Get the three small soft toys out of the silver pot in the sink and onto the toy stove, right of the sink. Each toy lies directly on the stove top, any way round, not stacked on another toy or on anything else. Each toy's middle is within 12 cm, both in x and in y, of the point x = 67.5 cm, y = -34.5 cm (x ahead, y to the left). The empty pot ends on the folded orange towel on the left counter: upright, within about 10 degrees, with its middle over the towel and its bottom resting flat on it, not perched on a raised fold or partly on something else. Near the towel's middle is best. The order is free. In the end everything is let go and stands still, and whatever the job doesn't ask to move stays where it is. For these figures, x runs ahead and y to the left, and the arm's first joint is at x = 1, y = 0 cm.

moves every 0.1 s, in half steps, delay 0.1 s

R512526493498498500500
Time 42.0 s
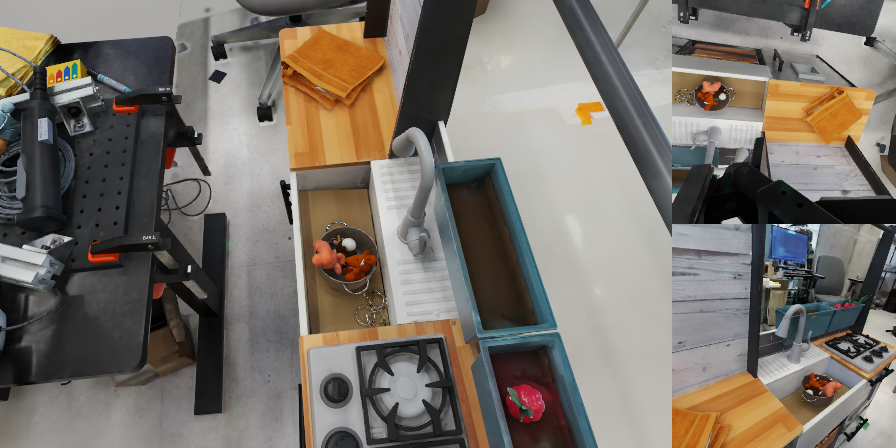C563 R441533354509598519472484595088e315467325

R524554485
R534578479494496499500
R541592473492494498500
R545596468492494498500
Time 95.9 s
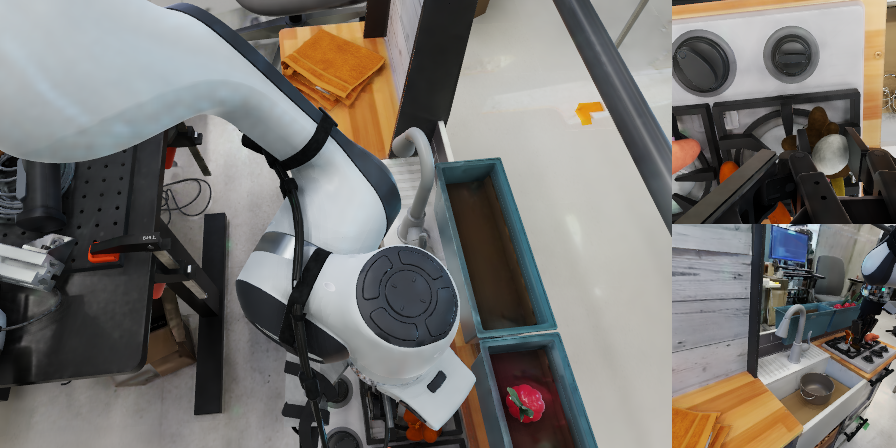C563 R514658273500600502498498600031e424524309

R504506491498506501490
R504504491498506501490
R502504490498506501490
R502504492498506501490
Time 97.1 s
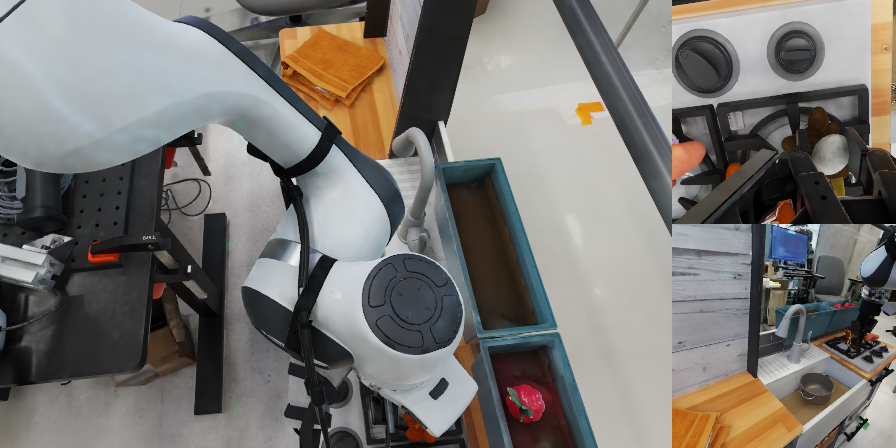C563 R515660271500600501501499600031e425526309

R498498500498498501519
R498500500500500500513
R488464505
R479428509
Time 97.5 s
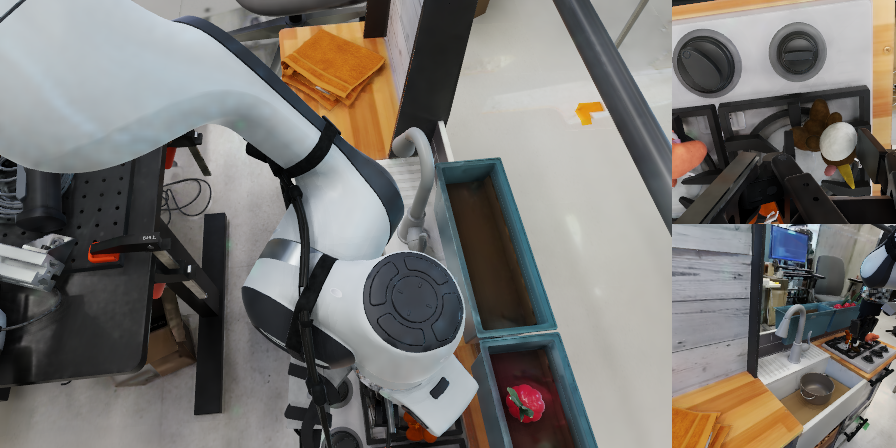C563 R514659271500600501501499600050e425526309

R477412527500506500500
R470404548500512500500
R461426575500526500500
R454452596500536500500
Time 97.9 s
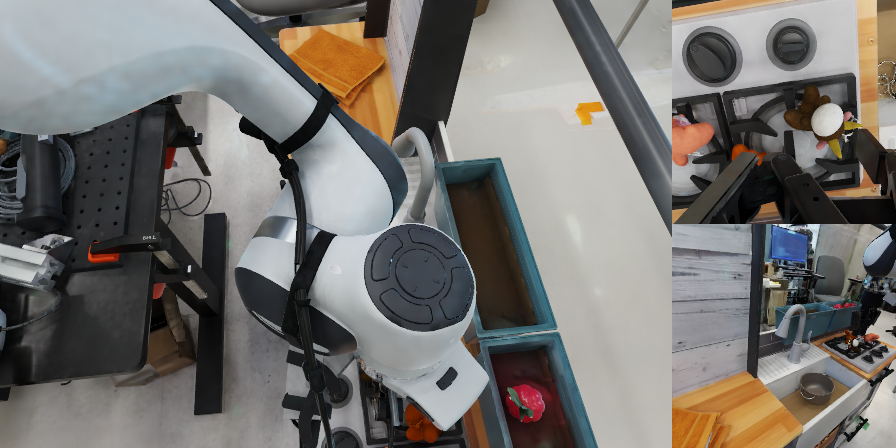C563 R515650273501600500505500600050e424519311

R447484602500542498493
R447504602499544496494
R453508575499534494495
R455516569499530494500
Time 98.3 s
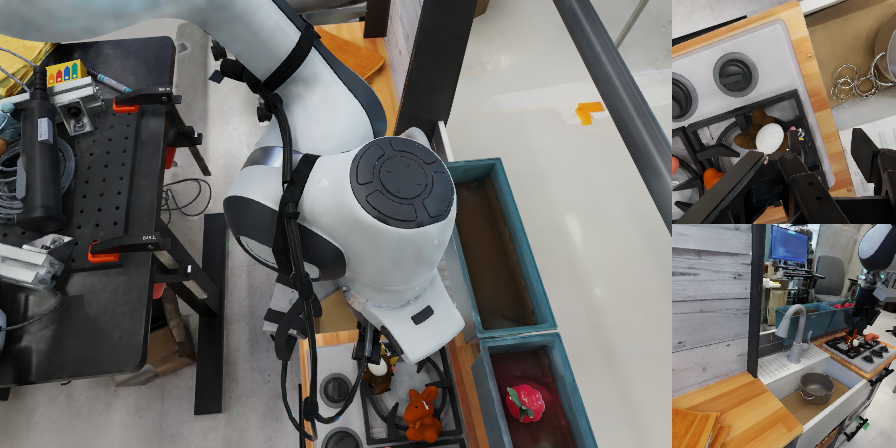C563 R511649287499600498523502597043e423512320

R457520566501528494500
R457524568502528492500
R460530575502528492500
R460534575500526492500
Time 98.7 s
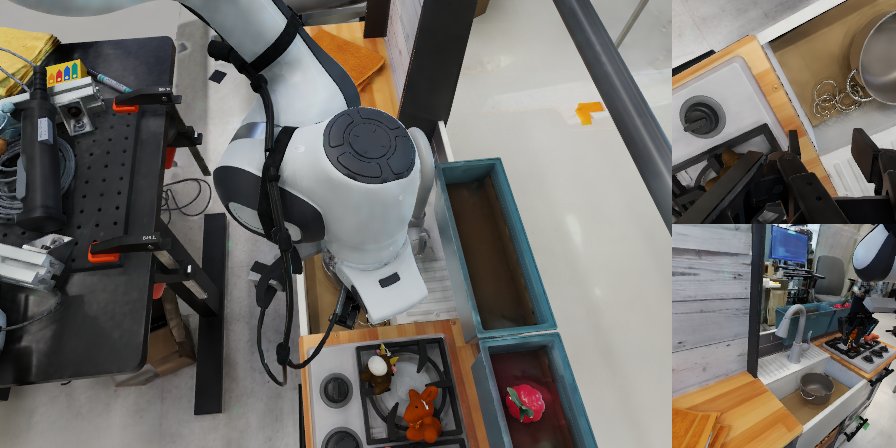C563 R507654298500600498536502593043e423511326

R463536569499524494500
R472526549499518494500
R477526536499514494500
R481526526499512494500
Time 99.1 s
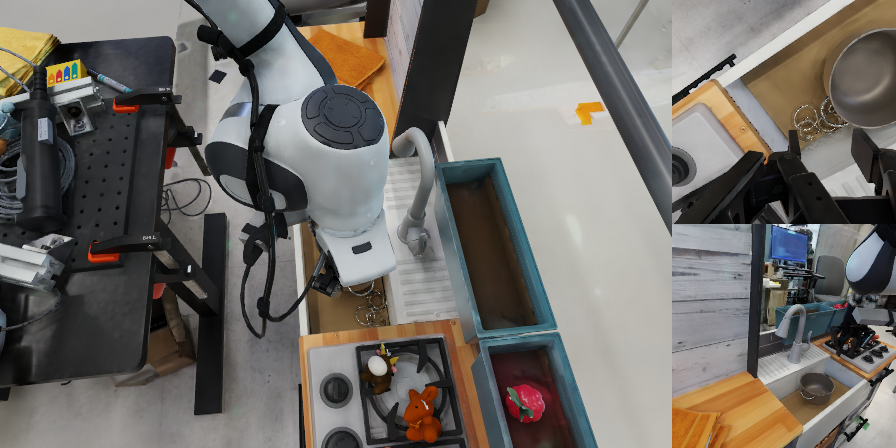C563 R503659308500600497545502590043e424511332

R482526522499512494500
R485524521499512494500
R487522520499510494500
R490518518499508494500
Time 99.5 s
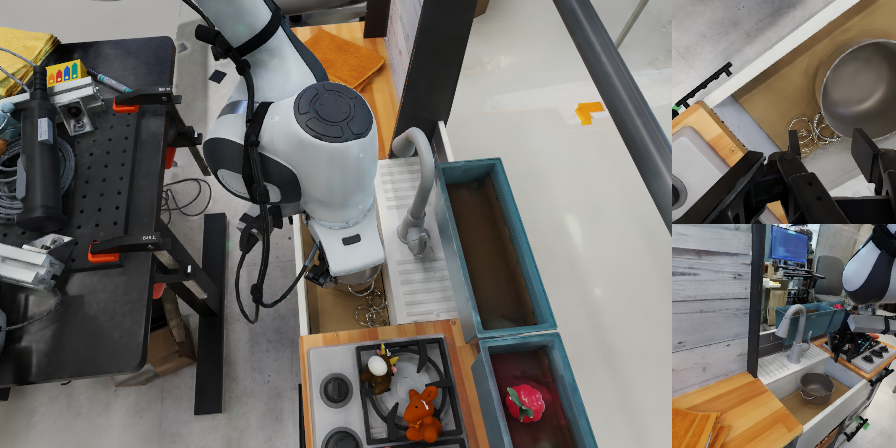C563 R501663312501600497548502587043e424513334

R490514514501508494500
R488514514501508494500
R489512512501508494500
R489512512499506494500
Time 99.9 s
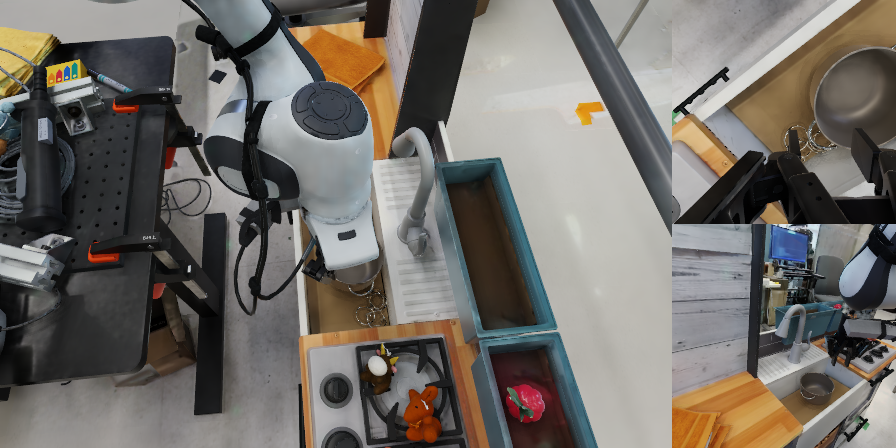C563 R500665314501600497551502586043e425514336

R491510510499506494500
R492506508501504494500
R493504504501504496500
R494500501
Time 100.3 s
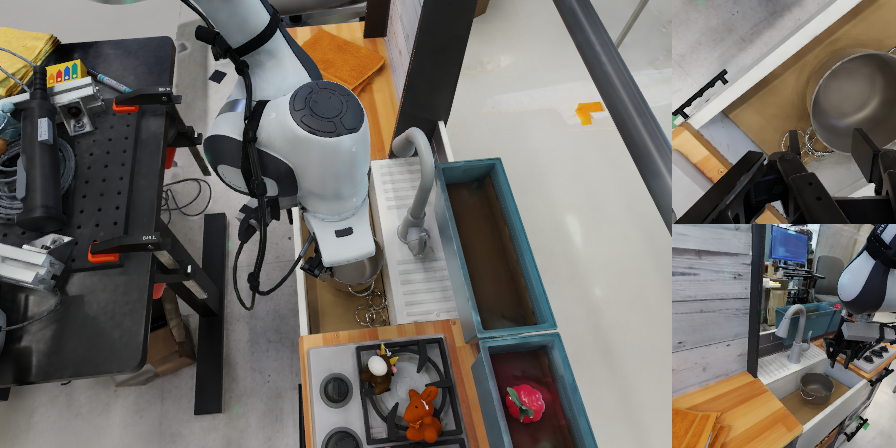C563 R500666316501600497551502586043e425515337

R494500501501504496500
R494500501
R494500501
R494500501
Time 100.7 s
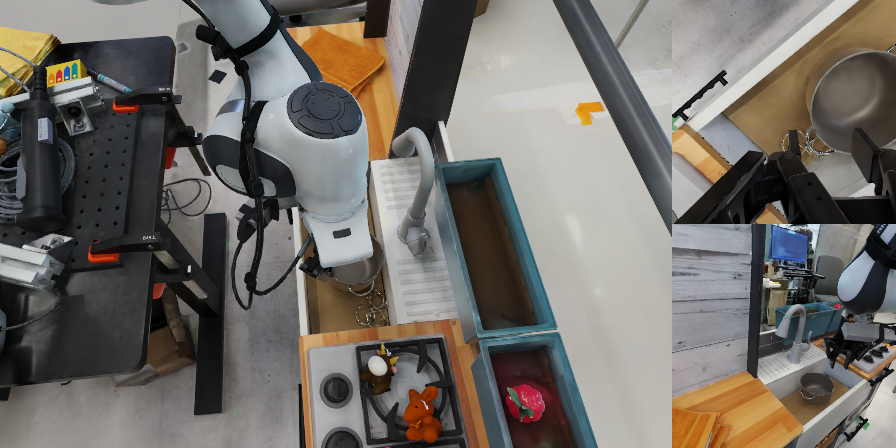C563 R500666316502600497553502585043e425515337

R496498501
R498496500
R498496500
R500496498
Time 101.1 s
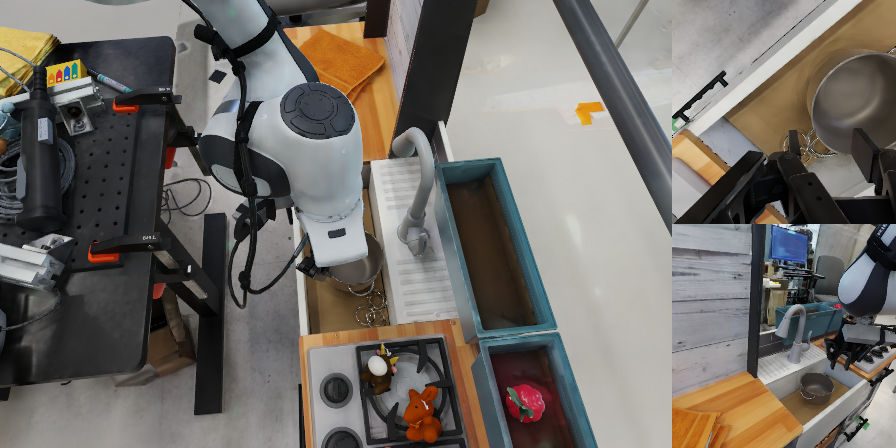C563 R499667316503600497554501584043e425515337

R500496500
R500496500
R500496502
R500496502
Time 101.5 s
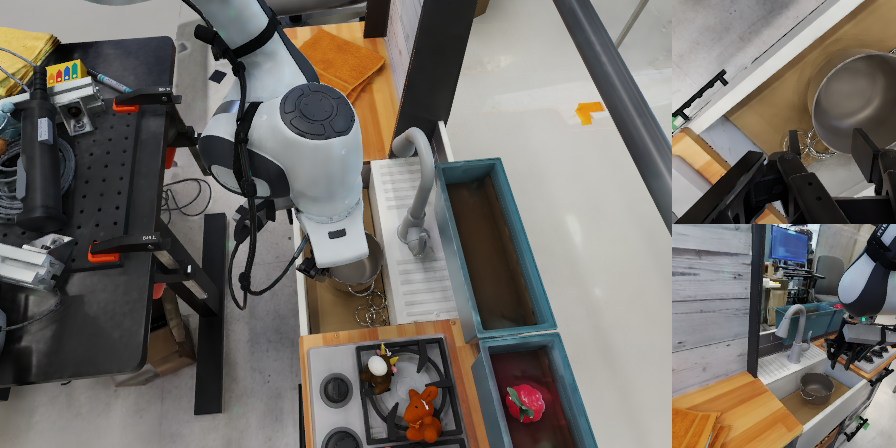C563 R499667316503600497553501585043e425515337

R500496502
hold
hold
hold
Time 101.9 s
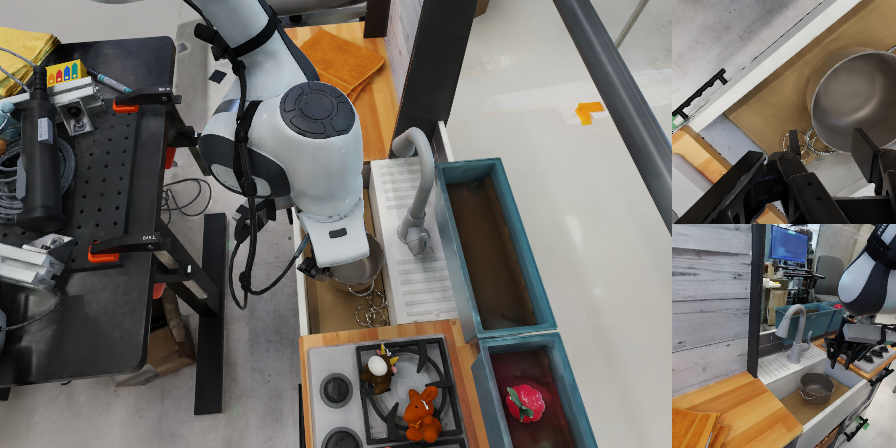C563 R499666316503600497553501585043e425515337

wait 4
R504530501500500500487
R506560499500500498487
R509574498500500498489
R515592495
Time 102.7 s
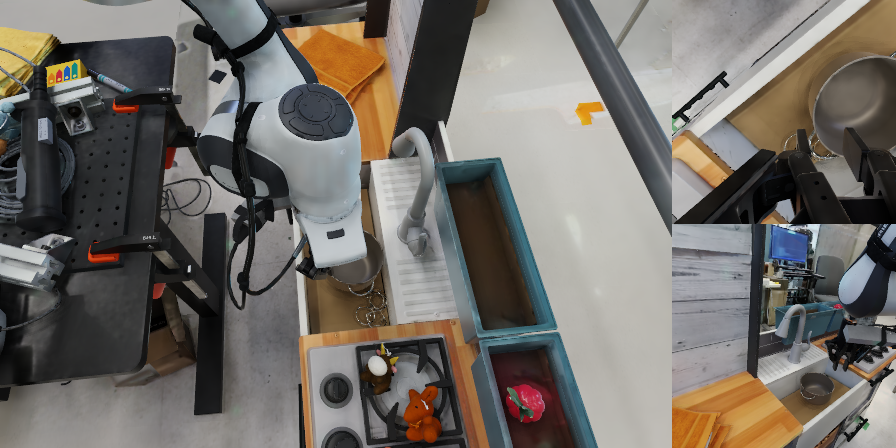C563 R498668316502600497553502585031e425516337

R526604494
R529602492
R529596490
R529582492
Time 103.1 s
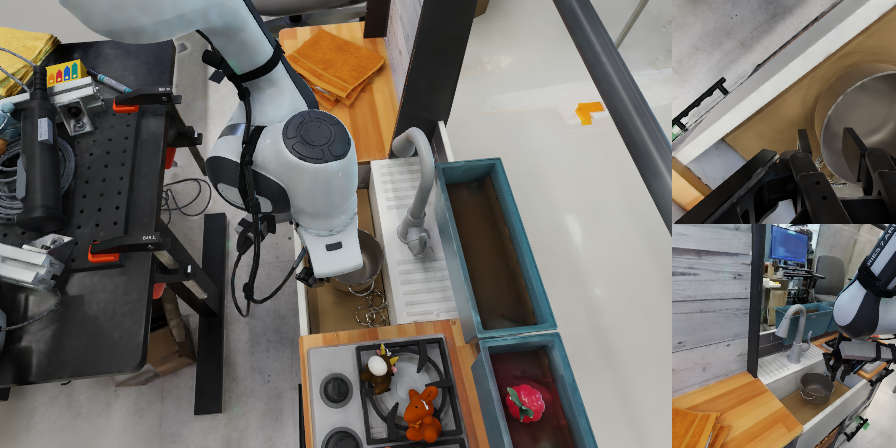C563 R497678316501600496552503585030e428524337

R526570494501500494500
R526558496501500494500
R523550497501502494500
R521540497501502494500
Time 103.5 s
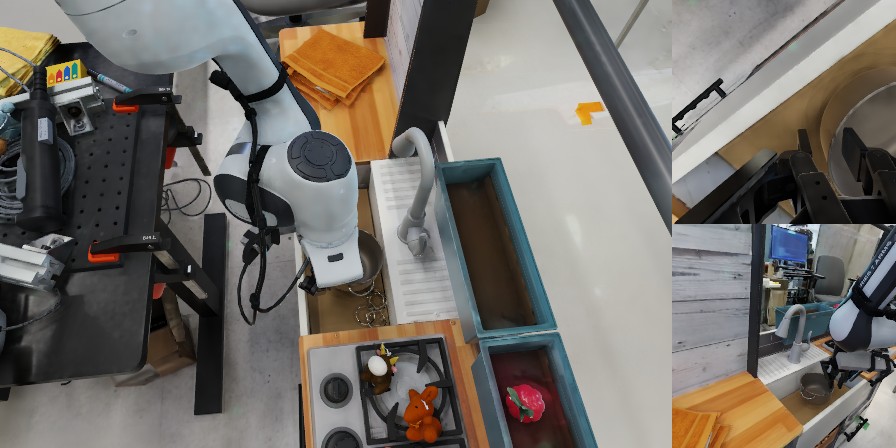C563 R497686315501600496552503585030e429531337

R519534496
R517528496501502494470
R517526496503502495470
R517524498503502495472
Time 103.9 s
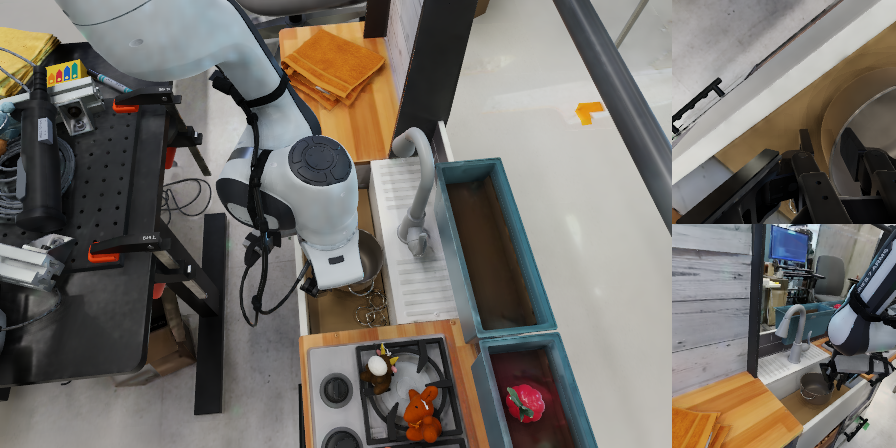C563 R498687315502600496552503585023e429533336

R517524498503502497482
R501490496501500496491
R482458500500500498493
R473428502500500498493
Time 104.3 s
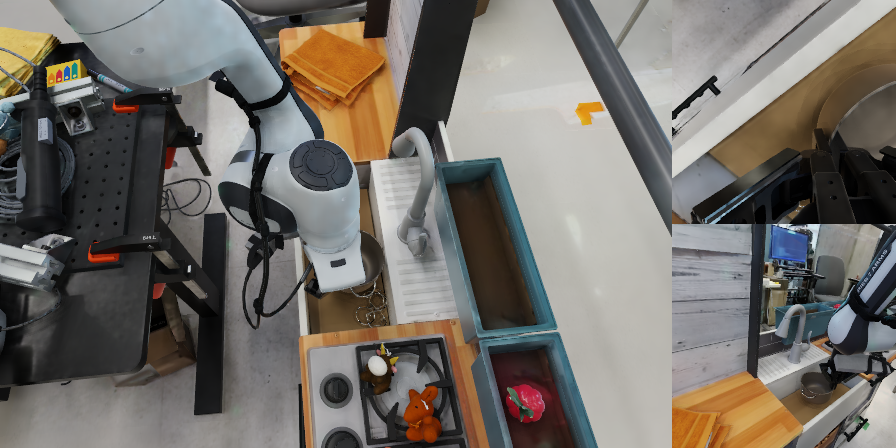C563 R499688315503600497553501585007e429533335

R468396505500500500493
R462364512
R457344516
R459328523
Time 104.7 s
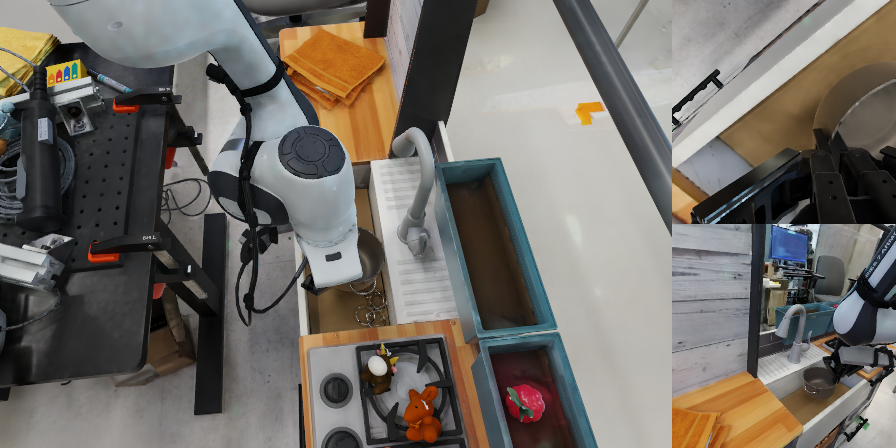C563 R499679314506600497553500585007e428525335

R460364521
R460362521500500508493
R457404514500500508493
R459434509498500508493
